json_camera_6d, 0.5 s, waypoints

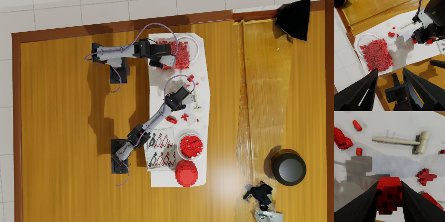R 81 -60 1940, 26 -7 96, 27 96 0, 40. L -15 -263 1735, 39 13 91, -29 96 -1, 50. Camera 1996, -4 0 -100
{"right": {"position": [0.081, -0.060, 1.940], "rotation": [0.927, -0.264, -0.265, 0.273, 0.962, -0.004], "gripper": 0.040}, "left": {"position": [-0.015, -0.263, 1.735], "rotation": [0.876, 0.262, -0.406, -0.291, 0.957, -0.011], "gripper": 0.050}}

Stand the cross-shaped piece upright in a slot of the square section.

{"right": {"position": [0.079, -0.046, 1.936], "rotation": [0.952, 0.118, -0.283, -0.122, 0.992, 0.003], "gripper": 0.000}, "left": {"position": [-0.016, -0.263, 1.735], "rotation": [0.873, 0.262, -0.412, -0.290, 0.957, -0.006], "gripper": 0.050}}
